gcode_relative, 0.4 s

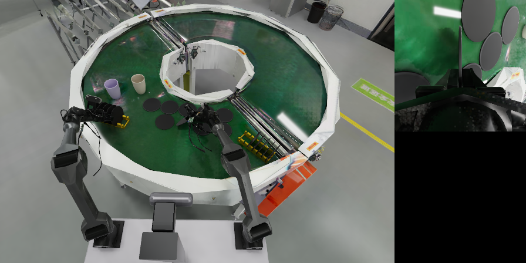R 571 -23 75, 48 49 -73, 50 53 68, 4. L 541 404 133, 62 -25 -74, 30 95 -6, 17. Camera -147 -47 1011, 56 -2 -83, 1 -100 3

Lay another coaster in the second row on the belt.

T1 G91 G1 X-0.6 Y0.2 Z-0.9 A0.1 B0.1 C-0.1 S0.0
T2 G91 G1 X0.3 Y0.2 Z0.2 A0.4 B0.1 C-0.1 S15.6
